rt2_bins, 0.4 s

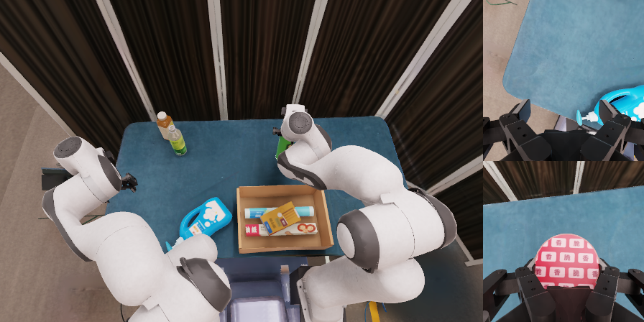R 550 -107 248, 47 -3 -88, -6 -100 0, 58. L 234 495 302, 0 0 -100, 46 -89 0, 85. Camera -93 49 1205, 47 3 -88, 5 -100 -1

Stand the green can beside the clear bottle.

0 123 175 128 128 128 150 201 128 128 128 128 128 128 0
